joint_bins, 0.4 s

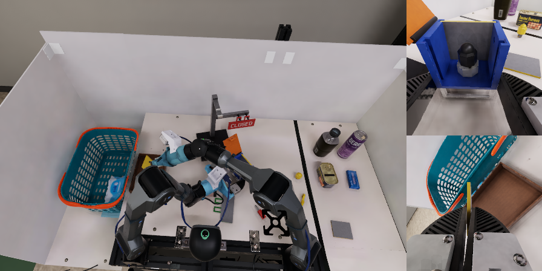R joints 51 123 -104 45 39 -10, 278 247 141, 4 78 -63, 62 -51 -60, 5. L joints -50 114 -35 5 -55 -2, 303 -73 44, 58 -75 -32, -79 -62 0, 80. Camera -142 44 952, 57 2 -82, 6 -100 1

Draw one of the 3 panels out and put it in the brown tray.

134 139 128 134 118 126 0 128 128 128 128 128 128 103
